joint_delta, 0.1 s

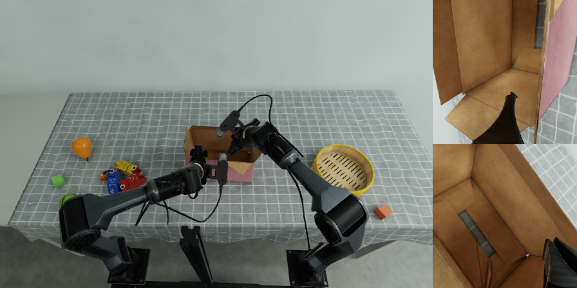R joints 35 93 -84 -10 45 -15, 371 -59 229, 62 27 -74, 68 -65 34, 0. L joints -61 84 -68 41 61 16, 277 61 194, 64 0 -77, -77 5 -64, 63. Camera -154 -21 939, 57 3 -82, 2 -100 -2

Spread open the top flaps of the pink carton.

L507494506503476488461
